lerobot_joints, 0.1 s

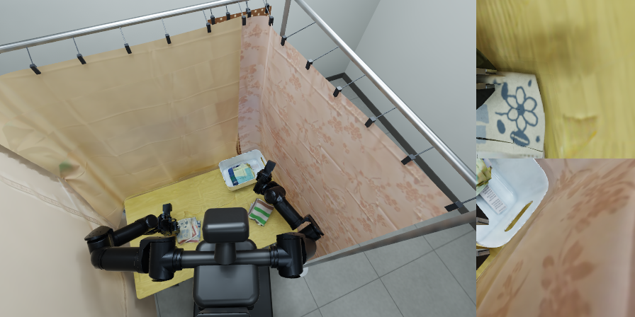R joints -16 -31 33 -101 -79 19 -71, 526 -229 172, 66 -27 -70, -47 -87 -12, 27. L joints -15 76 -63 -108 117 30 39, 212 327 29, 1 -10 -100, 15 -98 10, 9. Camera -88 -40 1470, 49 -1 -87, -2 -100 0
{"right_j1.pos": -16.3, "right_j2.pos": -30.9, "right_j3.pos": 32.8, "right_j4.pos": -101.2, "right_j5.pos": -78.7, "right_j6.pos": 19.2, "right_j7.pos": -70.6, "right_grip.pos": 25, "left_j1.pos": -14.7, "left_j2.pos": 75.5, "left_j3.pos": -63.4, "left_j4.pos": -108.5, "left_j5.pos": 116.6, "left_j6.pos": 30.5, "left_j7.pos": 38.7, "left_grip.pos": 9}

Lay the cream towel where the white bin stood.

{"right_j1.pos": -16.3, "right_j2.pos": -30.9, "right_j3.pos": 32.8, "right_j4.pos": -101.2, "right_j5.pos": -78.7, "right_j6.pos": 19.2, "right_j7.pos": -70.6, "right_grip.pos": 25, "left_j1.pos": -15.4, "left_j2.pos": 77.4, "left_j3.pos": -62.5, "left_j4.pos": -113.4, "left_j5.pos": 122.2, "left_j6.pos": 28.9, "left_j7.pos": 47.2, "left_grip.pos": 0}
